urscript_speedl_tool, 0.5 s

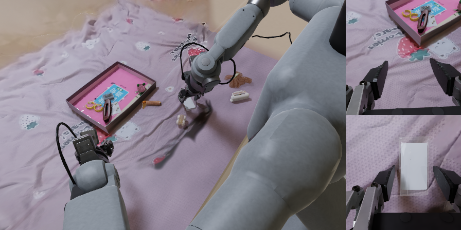R 68 839 726, -10 94 32, 95 -1 31, 58. L -247 719 435, -28 67 69, 92 0 38, 60. Camera 858, 0 79 61, 100 0 0

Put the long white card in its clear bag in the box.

speedl(in_tool([-0.002, -0.001, 0.006, 0.00, 0.00, 0.00]), a=5) # right
rq_move(115) # right
speedl(in_tool([0.000, 0.000, 0.000, 0.00, 0.00, 0.00]), a=5) # left
rq_move(102) # left
